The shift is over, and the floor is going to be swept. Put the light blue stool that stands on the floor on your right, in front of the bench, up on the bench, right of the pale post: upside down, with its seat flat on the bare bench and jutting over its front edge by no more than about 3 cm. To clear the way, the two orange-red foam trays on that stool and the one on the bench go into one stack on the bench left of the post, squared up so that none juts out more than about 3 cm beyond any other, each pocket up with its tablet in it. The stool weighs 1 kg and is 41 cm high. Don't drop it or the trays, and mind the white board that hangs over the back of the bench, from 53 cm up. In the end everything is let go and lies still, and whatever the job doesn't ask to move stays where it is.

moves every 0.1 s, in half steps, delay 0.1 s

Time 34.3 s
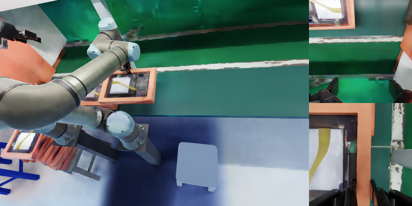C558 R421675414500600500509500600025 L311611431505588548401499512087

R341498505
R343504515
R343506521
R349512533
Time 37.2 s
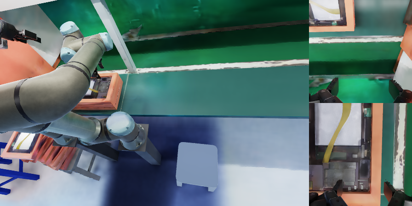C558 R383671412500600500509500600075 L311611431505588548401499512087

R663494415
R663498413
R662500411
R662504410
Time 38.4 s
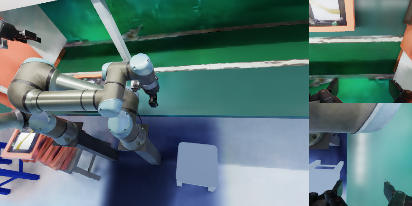C558 R468677361502599516509484598075 L311611431505588548401499512087

R595536408539500493500
R623552372554502493500
R605562370556502493500
R598568363556502493500
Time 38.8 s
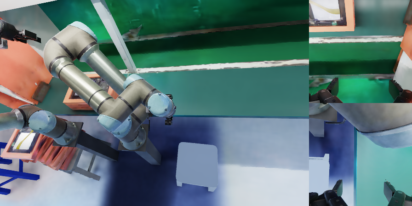C558 R486684343505591542509458590075 L311611431505588548401499512087

R581574357556502493500
R571580354556500493500
R555590354556502493500
R546596353554502493500
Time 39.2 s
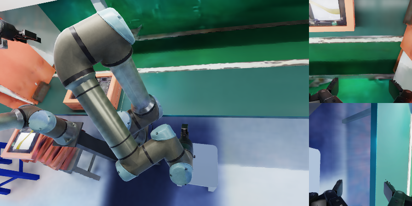C558 R501698317509570571507428569075 L311611431505588548401499512087

R532604353552502494500
R525608356550502494500
R515616361548502494500
R511620364548502494500
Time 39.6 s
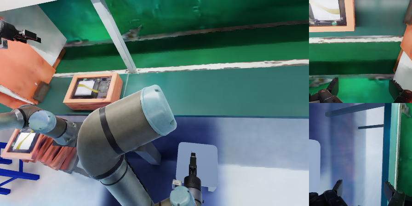C558 R507716291513543589505410543075 L311611431505588548401499512087

R506630372544500495500
R503636381542500495500
R500652399534500496500
R497660412530502496500
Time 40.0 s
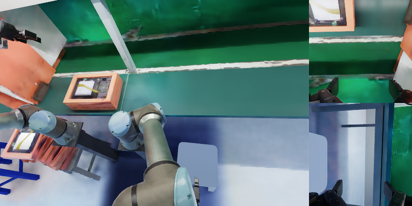C558 R509740268514516598502401516075 L311611431505588548401499512087

R496670436522500497500
R496672450518500498500
R496662470510500499500
R496648480506500499500
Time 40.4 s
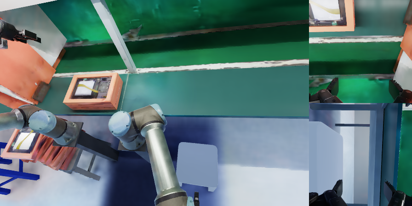C558 R508771256515502599500400502075 L311611431505588548401499512087

R497620492
R498602496
R498570500
R498550500
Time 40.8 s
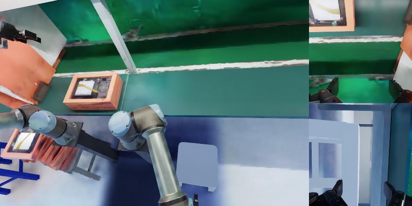C558 R508793254515501599500400501075 L311611431505588548401499512087

R498522500
R498510500
hold
hold
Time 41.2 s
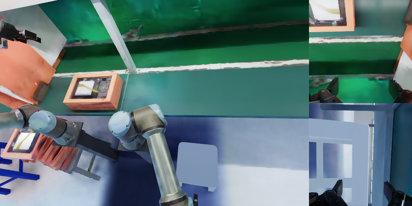C558 R508797254515501599500400501075 L311611431505588548401499512087

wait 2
R502500516
R506500532
R511500555
R516498565
R515498571
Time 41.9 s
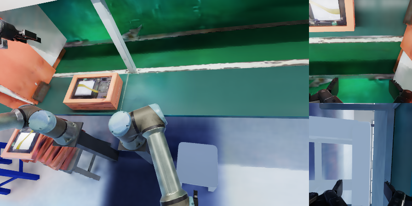C558 R508798261515500599500400500075 L311611431505588548401499512087

R515498569
R511498555
R510498545
R506498532
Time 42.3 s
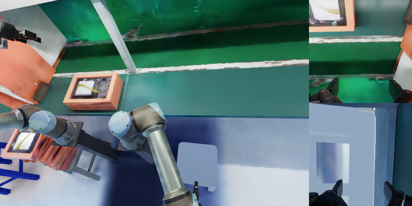C558 R511798273515500599500400500075 L311611431505588548401499512087

R506498530
R504498516
R505498507
hold
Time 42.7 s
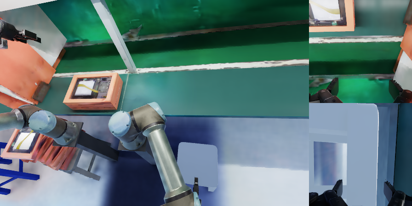C558 R511798278515500599500400500075 L311611431505588548401499512087

hold
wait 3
R500498498502500500460
R500500500502500500460
R500500500502500500460
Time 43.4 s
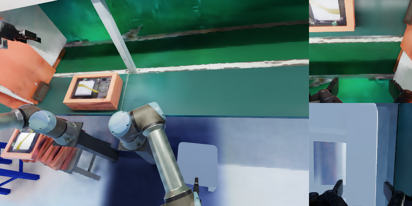C558 R512797277515500599500400500066 L311611431505588548401499512087

R498502502500500500460
R498500500500500500460
R498500500500500500460
R500500500500500500460
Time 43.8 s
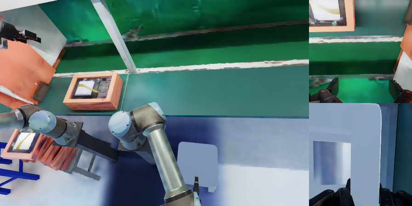C558 R512797277515500599500400500042 L311611431505588548401499512087

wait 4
R500482500
R500466500
R500454500
R500460498
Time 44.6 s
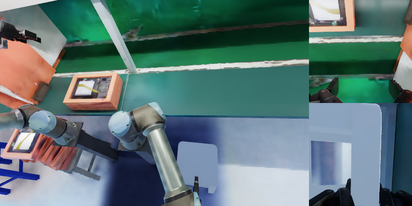C558 R511794278515500599500400500042 L311611431505588548401499512087

R500474498
R500488498
hold
hold
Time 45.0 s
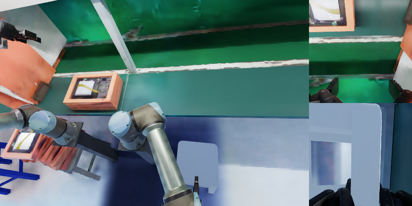C558 R511790278515500599500400500042 L311611431505588548401499512087

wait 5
R502482500
R502466500
R508434499
R512416499498498500490
R524384495486488502490
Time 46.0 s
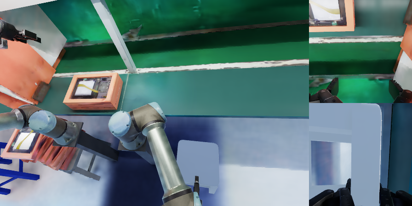C558 R512782277515500599500400500042 L311611431505588548401499512087

R531368492476478503490
R539364491460464501490
R541372491452454500490
R541388491445448495490
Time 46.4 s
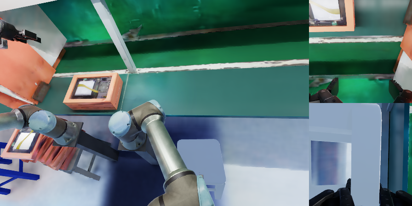C558 R518759276499517599500401517042 L311611431505588548401499512087

R539398489444446491490
R539408489446448485490
R539408487447448480490
R541410489451448476490
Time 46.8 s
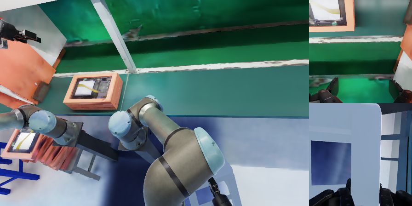C558 R525740274471550581482413547042 L311611431505588548401499512087

R541412489450446472490
R541416489454446467490
R541418489455448463490
R543420489461448460490
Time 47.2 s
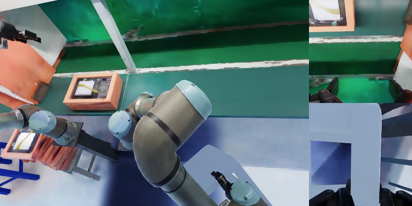C558 R531726273460574554455433559042 L311611431505588548401499512087

R543418491462448456490
R545420490468448454490
R546420494470448451490
R548422494476448449490
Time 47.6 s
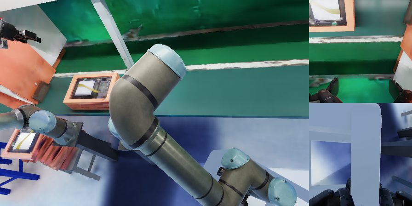C558 R539710271473594519419467548042 L311611431505588548401499512087

R548420496477448446490
R550424498483448444490
R550424500487448443490
R549428504493448442490
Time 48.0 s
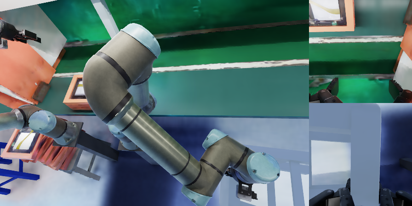C558 R546697271498600503403498524042 L311611431505588548401499512087

R549428506497448442490
R548432510503448441490
R550434512505448441490
R549440518511448442490
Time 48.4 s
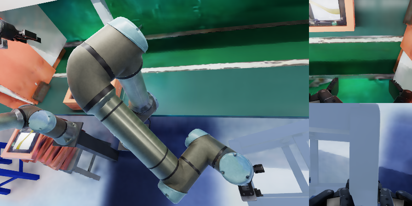C558 R555684273536593509408537488042 L311611431505588548401499512087

R549442522515448444490
R548448526521448445490
R546452529524450447490
R547458535528450450490
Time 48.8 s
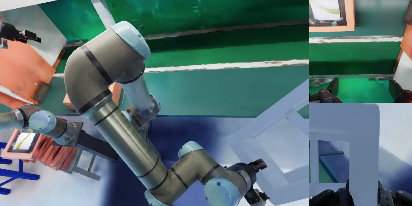C558 R563674278559573535434568468042 L311611431505588548401499512087

R545462539530448452490
R544472547535448455490
R544476549537448457490
R541488555538450465490
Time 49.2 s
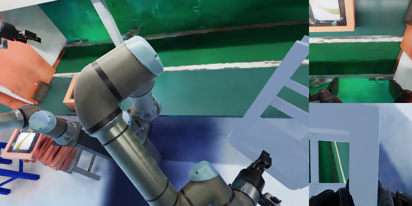C558 R569669285561549563464587467042 L311611431505588548401499512087

R531492539527466476490
R527498543528466480490
R520498528519478488490
R530516563528466482490
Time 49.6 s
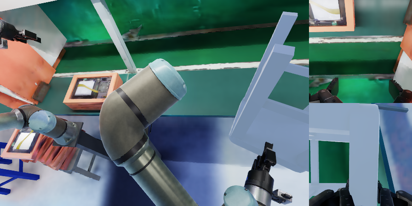C558 R575667294546521586488598482042 L311611431505588548401499512087

R531532591534460484490
R534560627534454484490
R522574632523464491490
R508588628510476497490
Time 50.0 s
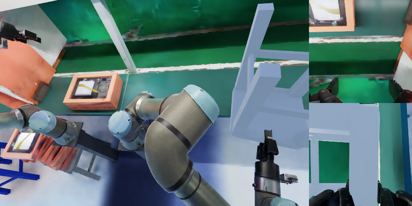C558 R580674311524500597499600500042 L311611431505588548401499512087

R504588618506480497490
R498580595502486498490
R496570581500488500490
R496548551500494500490
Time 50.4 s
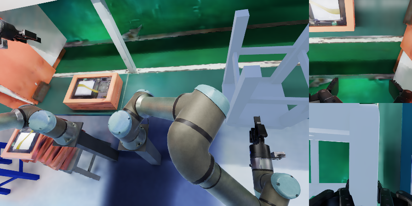C558 R581689332512496599501600504042 L311611431505588548401499512087

R497536539
R498518518
R499510510
hold
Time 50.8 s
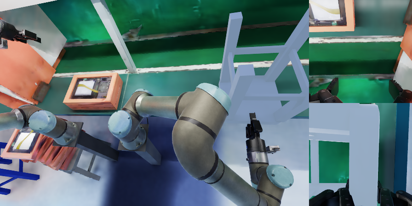C558 R580694338510496599500600505042 L311611431505588548401499512087

hold
R500514504
R501524508
R501536512502498500490
R502540514
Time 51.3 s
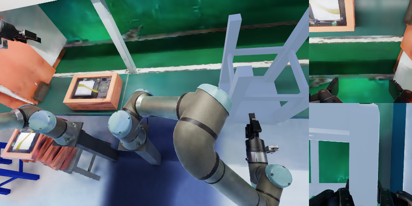C558 R580697339510495599500600505042 L311611431505588548401499512087

R501536510
R501526506
R500520502
R500518500
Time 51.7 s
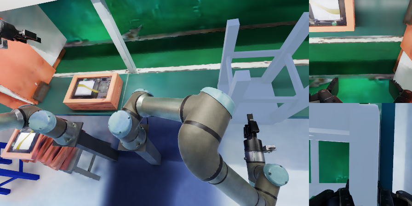C558 R580703341510495599500600505042 L311611431505588548401499512087

R502510500
R502504500
hold
hold
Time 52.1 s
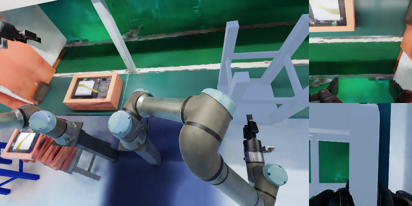C558 R580704341510495599500600505042 L311611431505588548401499512087

hold
R500500500500500500514
R500500500502500500514
R500500500502500500514
R500500500500500500510
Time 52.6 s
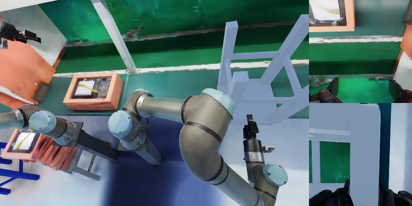C558 R580704341510494599500600506051 L311611431505588548401499512087

R498502482
R496502466496500500500
R493504440494500499500
R491506431490498499500
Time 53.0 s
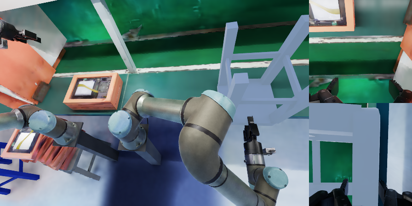C558 R580705337509496599500600504056 L311611431505588548401499512087

R493502442480498502500
R498498464470500504500
R499492494454500504500
R499492506444500505500
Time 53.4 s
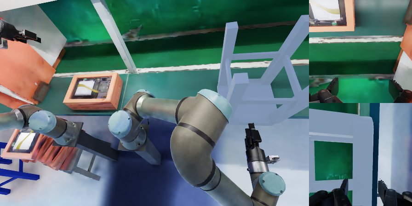C558 R579705328509510599499599490056 L311611431505588548401499512087

R500490516436500506500
R500492516438500506500
R500492516448500504500
R500494514456500505500
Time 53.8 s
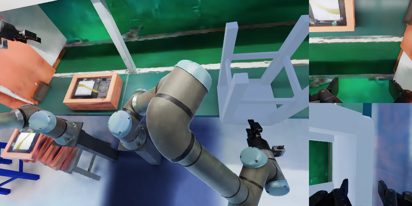C558 R579704330508543590496590457056 L311611431505588548401499512087

R500494518472500503500
R501492526484500502500
R501492528
R501494524
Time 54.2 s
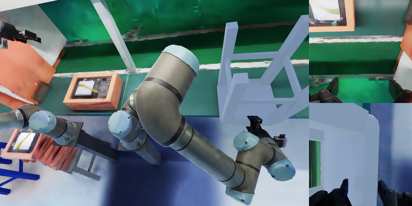C558 R580703334507561579494579439056 L311611431505588548401499512087

R501494526
R502492532
R500500500
R500500500
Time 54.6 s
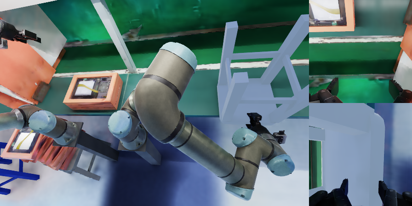C558 R580702338507562578494579439056 L311611431505588548401499512087

R498504484
hold
R499498510
R500496520
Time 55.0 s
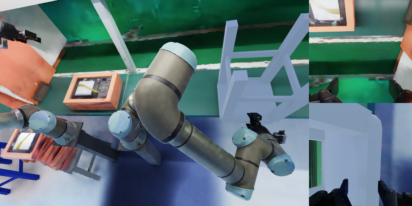C558 R580702337507562578494579439056 L311611431505588548401499512087

R502492530
R502492532
R502492534
R502492534
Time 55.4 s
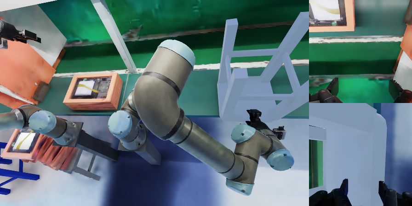C558 R580701341507562578494579438056 L311611431505588548401499512087

R502492532
R502490532
R502492530
R502492530
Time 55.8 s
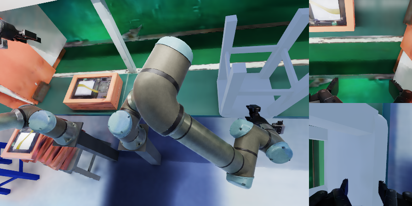C558 R581699347507562578494579438056 L311611431505588548401499512087

R500496520
R500500500
R500500500
R498504486
